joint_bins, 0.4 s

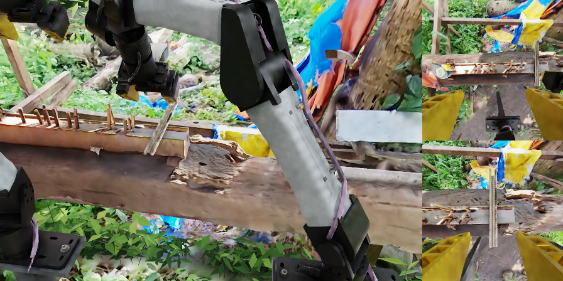R joints 59 128 129 -77 23 57, 302 101 174, 45 -1 -89, -1 -100 0, 69. L joints 12 78 98 -83 6 11, 279 322 310, 47 0 -89, -1 -100 -1, 94. Camera -340 -114 516, 82 11 -57, 13 -99 0

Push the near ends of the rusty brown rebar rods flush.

128 127 127 129 129 128 188 128 128 128 128 128 128 255
